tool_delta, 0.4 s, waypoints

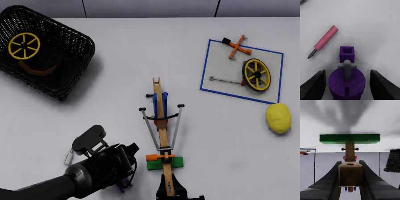R 44 878 176, -9 49 87, -100 0 -10, 18. L -96 894 211, -13 98 16, 76 0 65, 53. Camera 931, 0 92 40, 100 0 0

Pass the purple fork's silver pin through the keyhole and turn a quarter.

R500500500500500500482 L502499504501501499447
